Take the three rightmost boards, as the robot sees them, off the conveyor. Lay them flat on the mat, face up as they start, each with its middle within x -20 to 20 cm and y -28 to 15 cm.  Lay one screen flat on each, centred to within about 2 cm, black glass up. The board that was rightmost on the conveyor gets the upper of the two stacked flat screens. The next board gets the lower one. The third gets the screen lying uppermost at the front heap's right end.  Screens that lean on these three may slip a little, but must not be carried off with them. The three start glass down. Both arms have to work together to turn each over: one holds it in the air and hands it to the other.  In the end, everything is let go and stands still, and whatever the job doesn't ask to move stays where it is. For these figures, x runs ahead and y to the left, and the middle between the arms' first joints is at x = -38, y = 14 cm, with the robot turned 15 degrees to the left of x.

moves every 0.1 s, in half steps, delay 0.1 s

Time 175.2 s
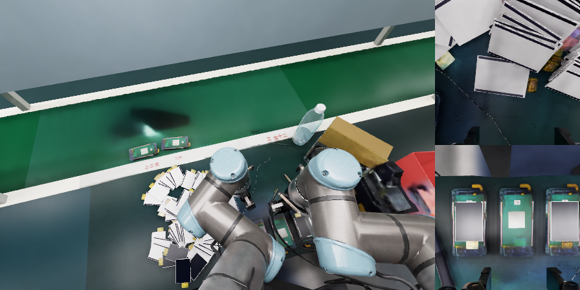C560 R552659284500600500403500476060 L522673302521597511455500589078

L476534459485520535500
L481522470489516526500
L487514480494510517500
L494508490496506512500
L496504494497504505500
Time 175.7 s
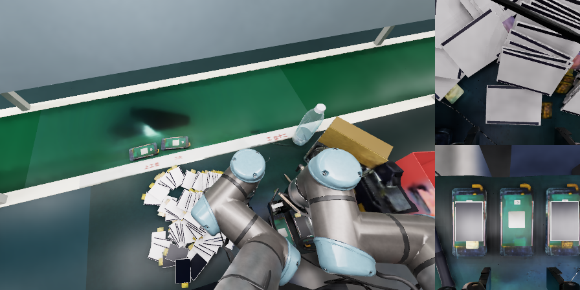C560 R552659284500600500403500476060 L518679295502600501465500594078

L499504497
hold
hold
hold
hold
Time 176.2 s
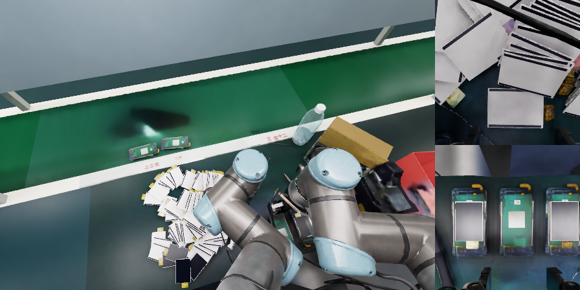C560 R552659284500600500403500476060 L518679294500600500467500594078

L500504500500500500493
L500506500500500500493
L500508500500500500493
L500510500
L500510500
L500510500500502500500
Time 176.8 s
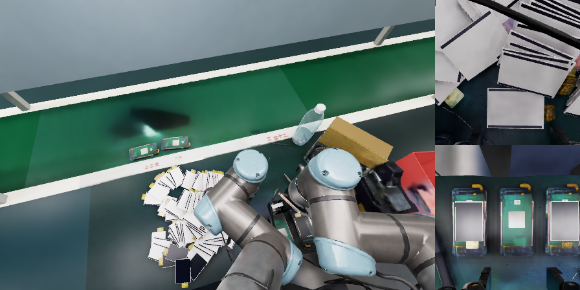C560 R552659284500600500403500476060 L518680295500600500467500594071

L498510499
L498510499
L499508497
L499508497
L498508499
